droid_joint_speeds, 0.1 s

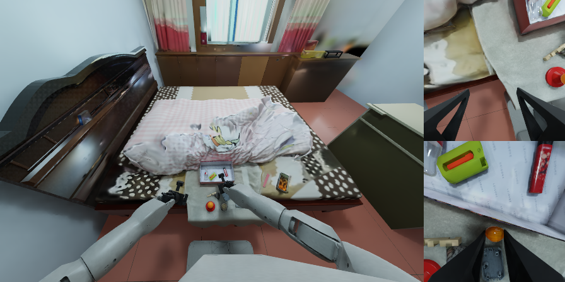R joints -23 -20 66 65 -62 -34 -28, 510 -28 24, 35 11 -93, 34 -94 2, 33. L joints -3 48 -38 -95 58 39 -20, 417 285 106, 36 -10 -93, -26 -97 0, 89. Torso joints -297. Base. Camera 160 58 991, 66 0 -75, 0 -100 -1

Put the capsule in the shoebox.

[0.07, -0.23, -0.20, 0.64, -0.13, -0.13, -0.30, 0.69, 0.00, 0.00, 0.00, 0.00, 0.00, 0.00, 0.00, 0.00, 0.000, 0.000, 0.000, 0.00]
